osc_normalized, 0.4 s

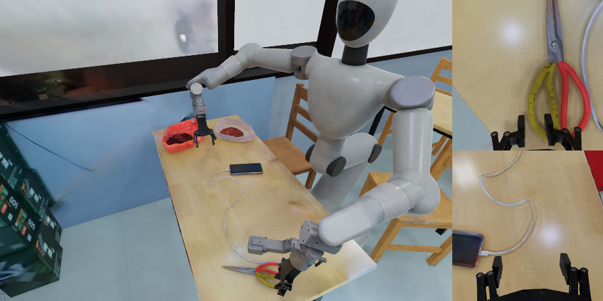R 444 -347 158, 21 67 -71, 95 -30 0, 70. L 540 279 40, 19 -19 -96, -69 -72 0, 24. Camera 872 494 799, -44 -68 -59, -84 54 0

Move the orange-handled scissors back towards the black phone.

[0.000, 0.000, 0.000, 0.000, 0.000, 0.000, -0.99, 0.032, 0.014, -0.036, 0.006, 0.013, 0.002, 0.36]
